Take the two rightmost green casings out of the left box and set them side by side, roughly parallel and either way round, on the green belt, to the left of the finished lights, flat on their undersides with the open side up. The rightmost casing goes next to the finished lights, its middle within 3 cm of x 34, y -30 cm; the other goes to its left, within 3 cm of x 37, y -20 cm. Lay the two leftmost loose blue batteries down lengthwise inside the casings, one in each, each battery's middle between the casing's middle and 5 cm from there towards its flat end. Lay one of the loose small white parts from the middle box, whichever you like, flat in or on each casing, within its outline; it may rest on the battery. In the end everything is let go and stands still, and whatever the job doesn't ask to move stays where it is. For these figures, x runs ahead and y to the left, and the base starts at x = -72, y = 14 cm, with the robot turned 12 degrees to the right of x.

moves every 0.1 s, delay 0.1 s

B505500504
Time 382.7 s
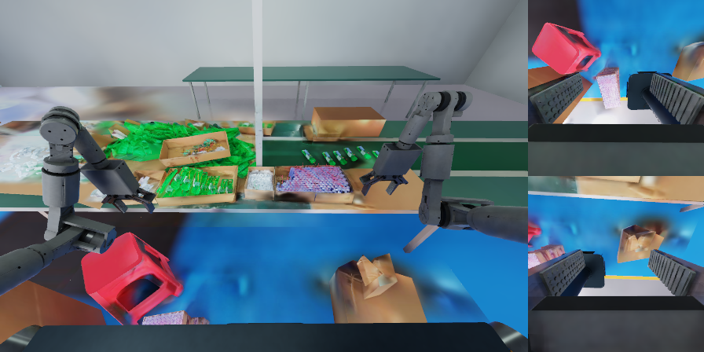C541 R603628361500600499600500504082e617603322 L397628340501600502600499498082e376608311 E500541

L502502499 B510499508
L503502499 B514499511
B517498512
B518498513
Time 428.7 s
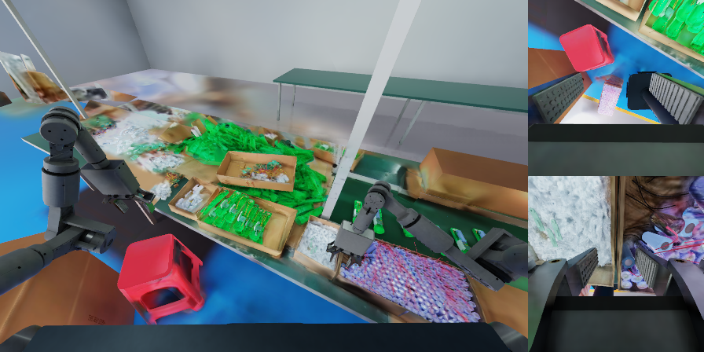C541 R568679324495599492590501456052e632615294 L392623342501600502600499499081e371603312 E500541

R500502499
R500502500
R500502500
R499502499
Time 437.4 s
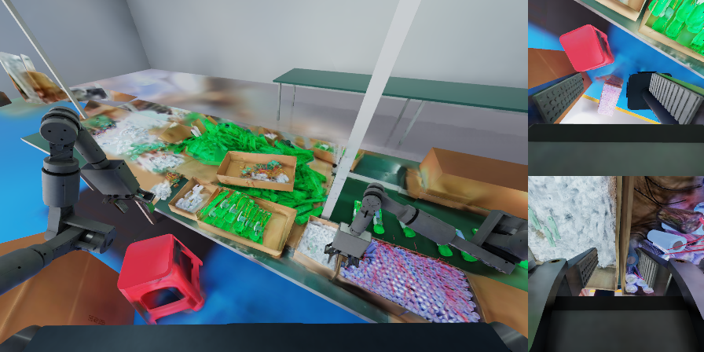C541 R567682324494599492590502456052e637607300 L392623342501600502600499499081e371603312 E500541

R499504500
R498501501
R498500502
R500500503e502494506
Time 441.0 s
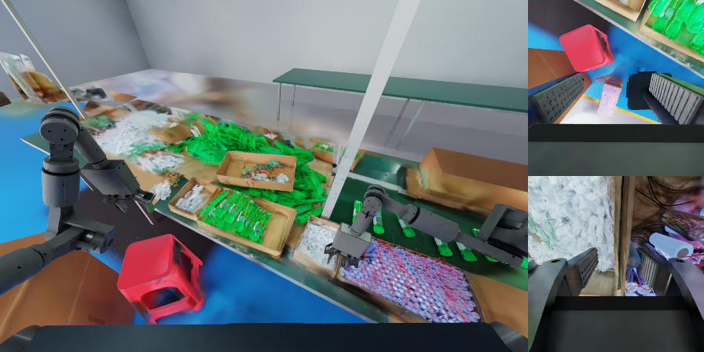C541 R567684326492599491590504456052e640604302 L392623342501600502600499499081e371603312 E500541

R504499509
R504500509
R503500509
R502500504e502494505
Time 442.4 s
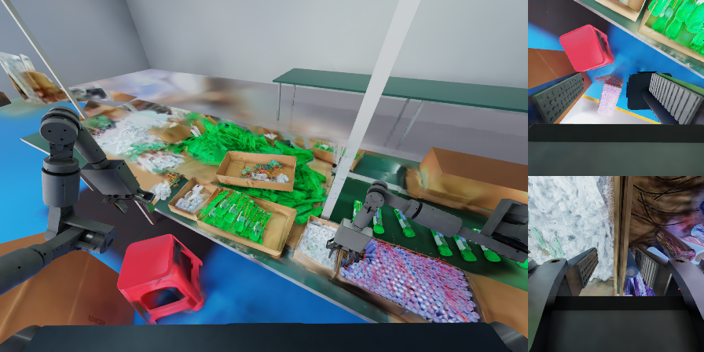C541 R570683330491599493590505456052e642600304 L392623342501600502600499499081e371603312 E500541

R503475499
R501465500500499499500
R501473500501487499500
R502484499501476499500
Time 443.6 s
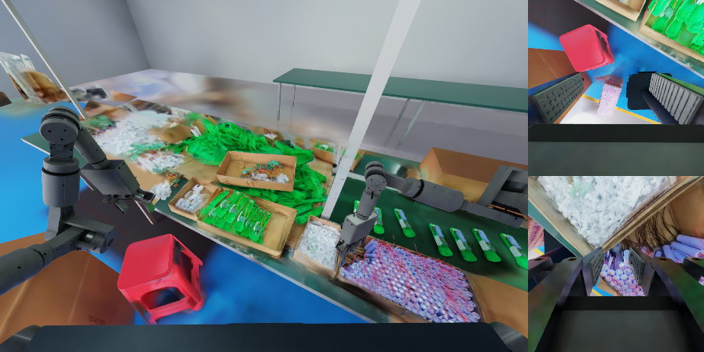C541 R573665327503599490588502547035e640586318 L392623342501600502600499499081e371603312 E500541

R502501497500470498493
R502502497500469499500
R502509497500474499495
R502516498500478499500
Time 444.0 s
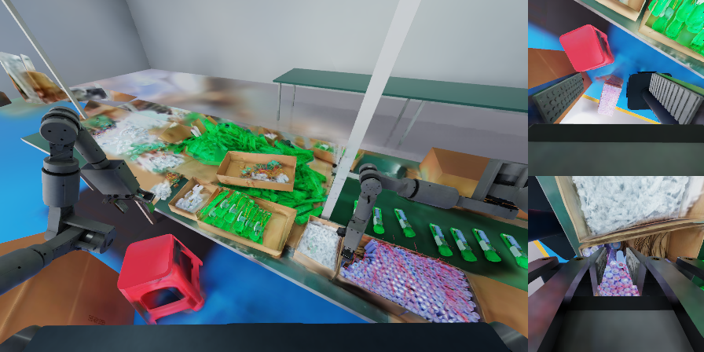C541 R574667326509599493558500582027e638584321 L392623342501600502600499499081e371603312 E500541

R501511498500488499500
R501503499
hold
hold
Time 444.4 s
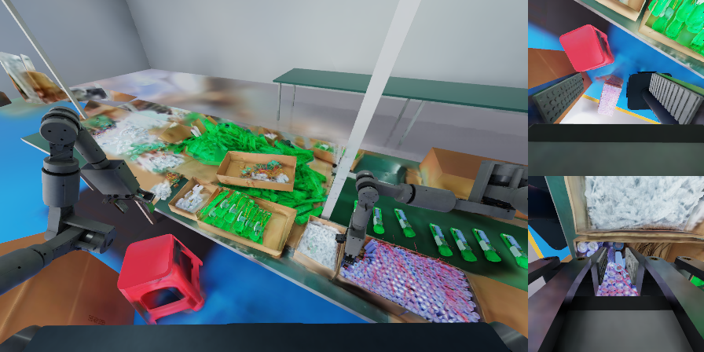C541 R574670325512599495544500590025e637584321 L392623342501600502600499499081e371603312 E500541

hold
R501506501
R501512502499500501500
R501513501
R501513500
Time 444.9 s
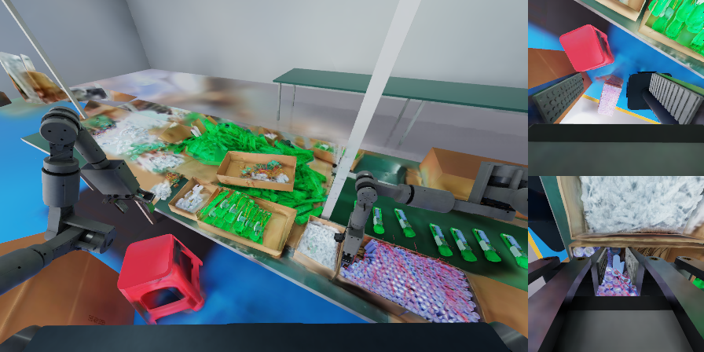C541 R574673327510599495544500590025e637585320 L392623342501600502600499499081e371603312 E500541

R500511499
R500509499
R501506500
R500504499
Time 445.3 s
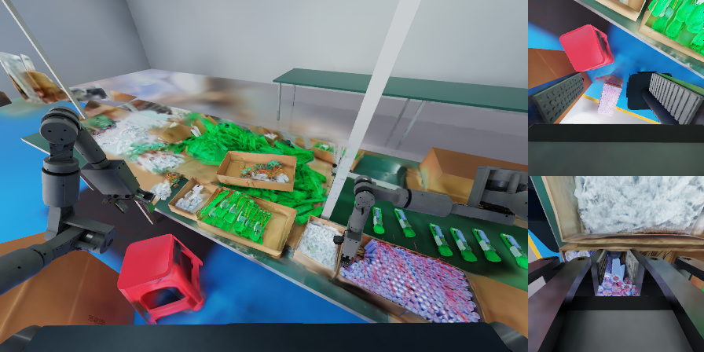C541 R574677327510599495545500589025e637587319 L392623342501600502600499499081e371603312 E500541

R500502500500500500483
R500501500500500500483e499495504
R500500500500500500490e499495505
R500500500500500499492
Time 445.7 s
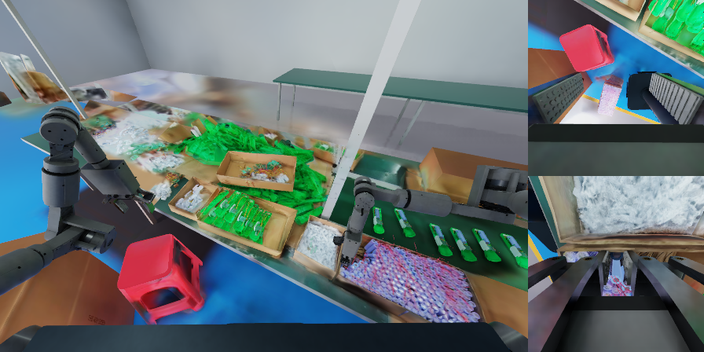C541 R574678327510599495545500589017e637587319 L392623342501600502600499499081e371603312 E500541

R500500500500500499492
R500500500500500500492
hold
hold
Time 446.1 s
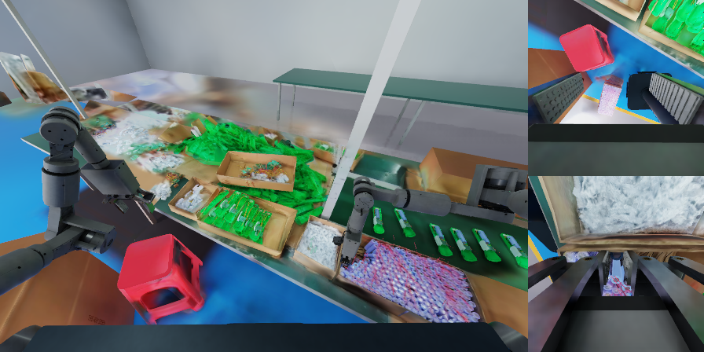C541 R574678327511599495545500589017e637586320 L392623342501600502600499499081e371603312 E500541

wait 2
R502483499
R505466497
R507457503
R508451512
R518462530504503501490
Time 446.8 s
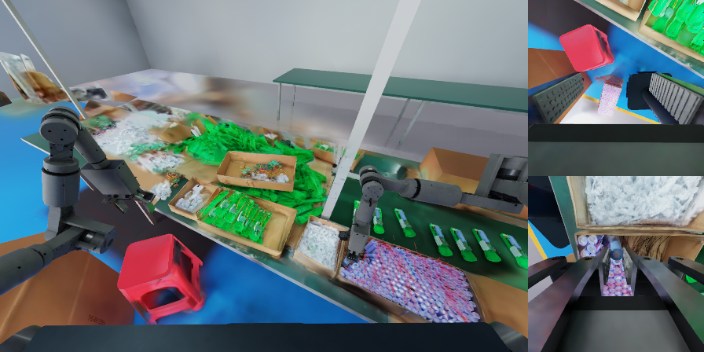C541 R577664326511599493545501590017e640579322 L392623342501600502600499499081e371603312 E500541

R529475545507506502490
R539488549508510502490
R542497550510512503490
R541502549512515503490
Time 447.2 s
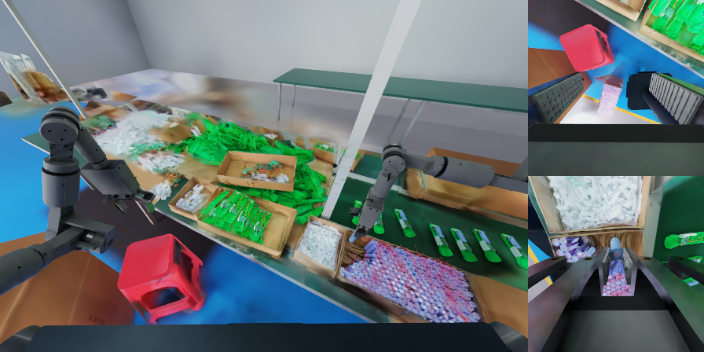C541 R587654345506600503553494584017e651567320 L392623342501600502600499499081e371603312 E500541

R539504548514517504490
R533507541516520505490
R528508535518522505490
R522509529519521506490
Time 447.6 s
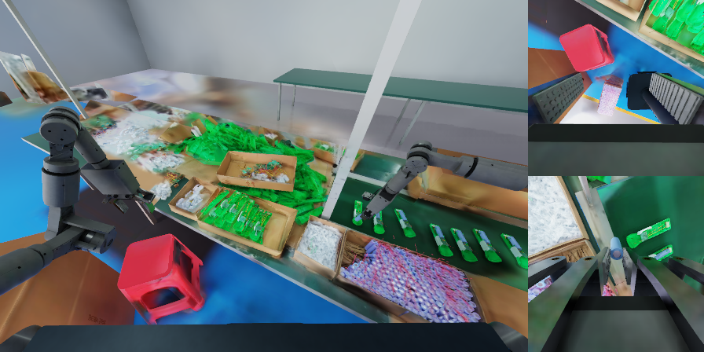C541 R602656366503597525576481562017e662563310 L392623342501600502600499499081e371603312 E500541

R517512524518522506490
R514512520518522506490
R510511519518521506490
R510512519518521506490
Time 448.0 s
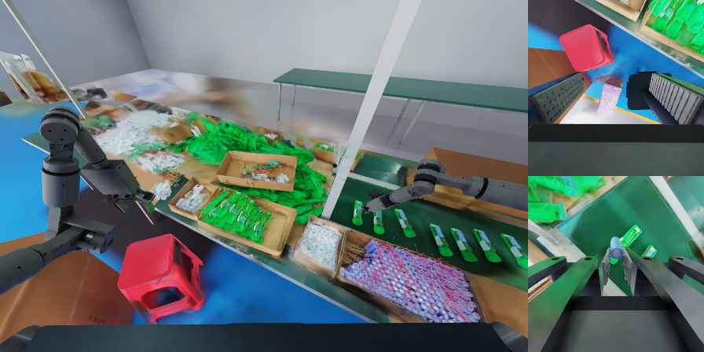C541 R610660378508585552594476526017e665571302 L392623342501600502600499499081e371603312 E500541

R509513519519522507490
R508514519518522507490
R508514520518521507490
R511516525518521507490
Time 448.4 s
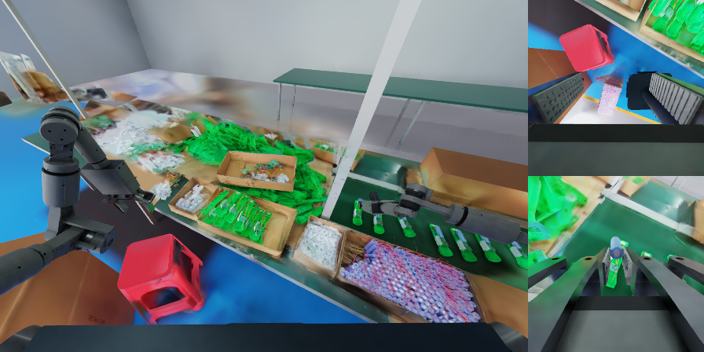C541 R614664388520568571598484488017e659592294 L392623342501600502600499499081e371603312 E500541

R513520527517521507490
R510538519512515505490
R504556510506508503490
R503536503502504501490
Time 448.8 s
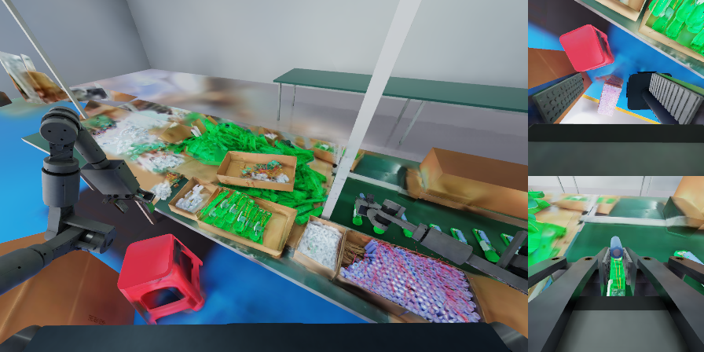C541 R620675400534552578592499460017e644611287 L392623342501600502600499499081e371603312 E500541

R499509499
hold
hold
hold
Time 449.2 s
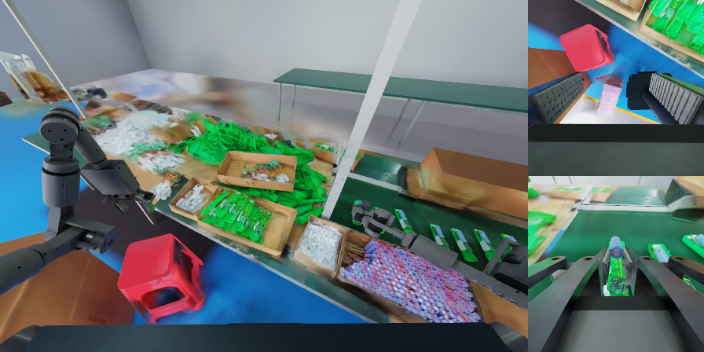C541 R620683399536553577591499458017e638615285 L392623342501600502600499499081e371603312 E500541

hold
R501503501
R502507502
R501508501
R501508500
R499506500
